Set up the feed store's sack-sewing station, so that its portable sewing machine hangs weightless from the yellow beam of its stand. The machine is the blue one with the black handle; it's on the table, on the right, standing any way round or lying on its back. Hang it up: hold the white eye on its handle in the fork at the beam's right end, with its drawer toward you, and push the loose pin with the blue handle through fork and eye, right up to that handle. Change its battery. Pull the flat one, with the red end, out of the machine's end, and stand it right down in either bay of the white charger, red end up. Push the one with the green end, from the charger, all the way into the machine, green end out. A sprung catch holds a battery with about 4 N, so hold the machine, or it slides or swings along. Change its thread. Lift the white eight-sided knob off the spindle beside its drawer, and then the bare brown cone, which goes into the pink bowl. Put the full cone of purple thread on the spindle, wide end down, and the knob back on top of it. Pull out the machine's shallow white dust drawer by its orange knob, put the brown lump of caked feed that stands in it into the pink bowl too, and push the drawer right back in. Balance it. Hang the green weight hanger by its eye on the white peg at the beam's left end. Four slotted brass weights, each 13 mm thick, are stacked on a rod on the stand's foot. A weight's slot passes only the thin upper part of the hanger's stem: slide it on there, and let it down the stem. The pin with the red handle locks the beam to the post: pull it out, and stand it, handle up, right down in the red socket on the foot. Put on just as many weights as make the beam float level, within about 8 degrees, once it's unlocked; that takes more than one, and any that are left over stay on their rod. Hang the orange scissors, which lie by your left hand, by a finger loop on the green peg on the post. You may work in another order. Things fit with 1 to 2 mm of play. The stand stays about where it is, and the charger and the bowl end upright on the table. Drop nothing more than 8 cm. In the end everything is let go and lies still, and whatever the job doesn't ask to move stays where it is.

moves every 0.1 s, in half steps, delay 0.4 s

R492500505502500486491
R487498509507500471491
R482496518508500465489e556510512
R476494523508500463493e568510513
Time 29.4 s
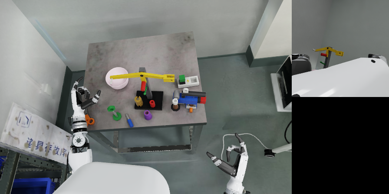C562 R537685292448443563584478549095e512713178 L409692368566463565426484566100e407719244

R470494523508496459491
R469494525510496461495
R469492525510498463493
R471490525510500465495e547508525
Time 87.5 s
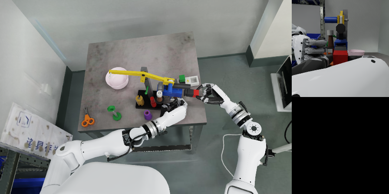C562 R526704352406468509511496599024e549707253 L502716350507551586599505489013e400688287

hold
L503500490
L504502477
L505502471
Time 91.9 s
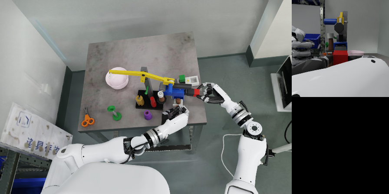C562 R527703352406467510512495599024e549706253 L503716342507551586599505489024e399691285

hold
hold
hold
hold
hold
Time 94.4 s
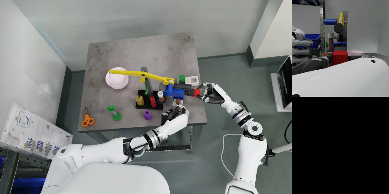C562 R528703352406467510512495599024e549706253 L503714338507551586599505490024e398691285

L499488526501502486505
L502492520501502488500
L502496516501502492500
L501500514499502494500
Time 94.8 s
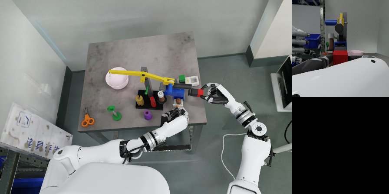C562 R531703352406467510512495599024e551705253 L503709339515550585599494486028e396691284

L503498514499502494500
L503498514499502494500
L505498512501502494500
L503500510501502494500
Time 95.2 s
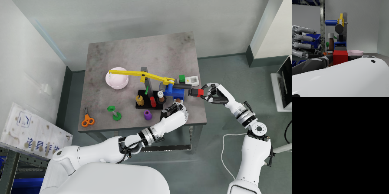C562 R531703351406467510512495599024e551705253 L504708341519549585598487485028e395692284

L503502506
hold
hold
L504498498
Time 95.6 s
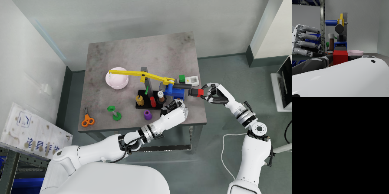C562 R531703351406467510512495599024e551705253 L504707344523547585597482484028e396692283

hold
hold
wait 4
L503504510
L506508515
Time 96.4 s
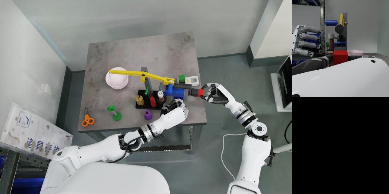C562 R531703351406467510512495599024e551705253 L504707345523547585597482483028e396692283

L504510520
L503504512
L501504510
L503504512
L503506514502500500500
L503506514
